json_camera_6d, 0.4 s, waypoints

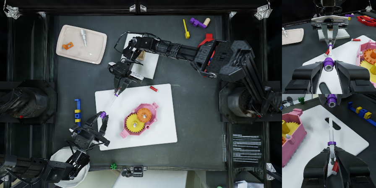R -99 -8 638, -41 86 30, -89 -45 5, 7. L -154 87 597, 40 -79 46, 89 45 0, 21. Camera 701, 1 -3 -100
{"right": {"position": [-0.099, -0.008, 0.638], "rotation": [-0.179, 0.248, -0.952, -0.894, -0.446, 0.052], "gripper": 0.007}, "left": {"position": [-0.154, 0.087, 0.597], "rotation": [0.207, -0.416, -0.886, 0.894, 0.447, -0.001], "gripper": 0.021}}

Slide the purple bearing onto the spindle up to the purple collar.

{"right": {"position": [-0.101, -0.009, 0.634], "rotation": [-0.164, 0.264, -0.951, -0.900, -0.434, 0.035], "gripper": 0.000}, "left": {"position": [-0.151, 0.086, 0.601], "rotation": [0.201, -0.406, -0.892, 0.891, 0.454, -0.005], "gripper": 0.000}}
